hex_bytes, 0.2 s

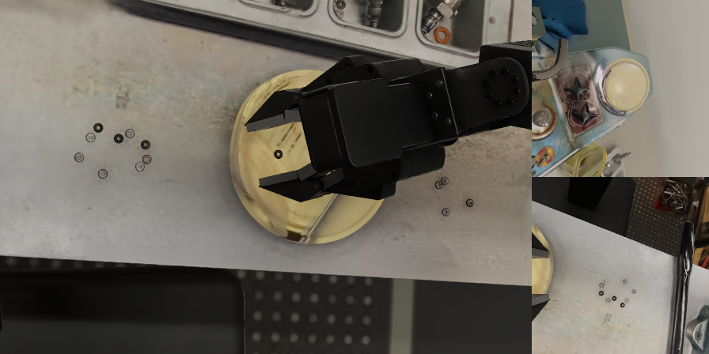R 260 643 84, -42 90 -10, -24 -1 97, 35. L -221 391 107, 31 57 76, 92 0 -38, 107. Camera 699, 36 93 9, 93 -36 0

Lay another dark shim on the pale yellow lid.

92E8BE9428687F2770A86800800800800800800000
